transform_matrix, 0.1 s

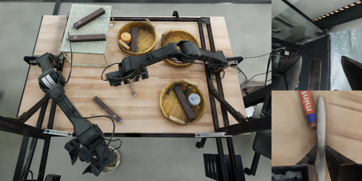R -68 19 19, 27 3 -96, 25 -97 4, 10. L -514 232 87, -64 49 -60, -60 -80 -2, 55. Camera -438 -11 854, 34 0 -94, 0 -100 0
right matrix: 0.930 0.249 0.272 -0.068 0.249 -0.968 0.034 0.019 0.272 0.036 -0.962 0.019; gripper: 0.010
left matrix: 0.486 -0.600 -0.636 -0.514 -0.345 -0.800 0.491 0.232 -0.803 -0.019 -0.595 0.087; gripper: 0.055

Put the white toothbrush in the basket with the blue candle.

right matrix: 0.928 0.249 0.277 -0.068 0.248 -0.968 0.038 0.019 0.278 0.033 -0.960 0.026; gripper: 0.000
left gripper: 0.056
